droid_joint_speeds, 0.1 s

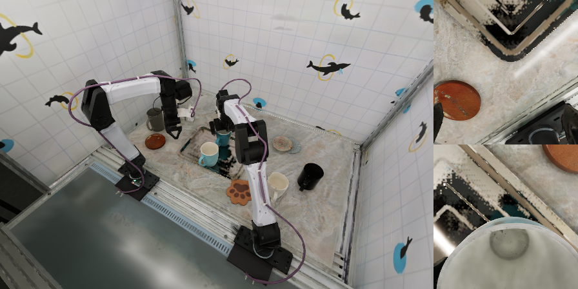R joints 45 137 125 -61 -1 0, 384 72 86, 21 21 -95, 70 -71 0, 96. L joints -19 81 71 -81 0 27, 213 234 163, -1 0 -100, -71 -71 1, 95. Camera -249 -264 783, 58 34 -74, 51 -86 0

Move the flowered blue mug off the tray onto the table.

[0.00, 0.00, 0.00, 0.00, 0.00, 0.00, 0.00, 0.00, 0.00, 0.00, 0.00, 0.00, 0.00, 0.00]
